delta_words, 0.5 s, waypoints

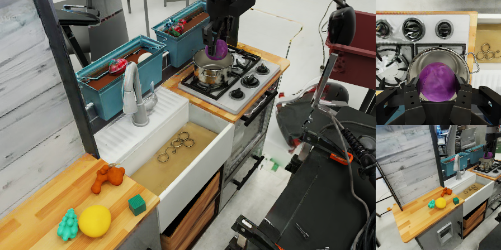R 86 518 850, 0 100 0, -60 0 -80, 49. Camera 660, 0 70 71, 100 0 0

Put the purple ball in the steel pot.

R left 2 down 34 near 2 close 41
